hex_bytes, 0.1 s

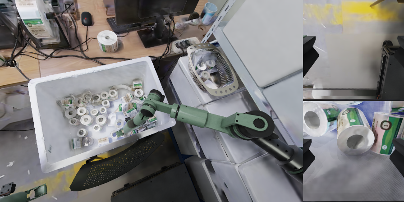R -7 789 105, -22 97 -10, 85 24 46, 75. L -334 629 -150, 1 100 -2, 94 0 35, 75. Camera 880, 16 92 36, 98 -17 0

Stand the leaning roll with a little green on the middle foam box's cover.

7F480D8157FF7F680A000800800800800800800000
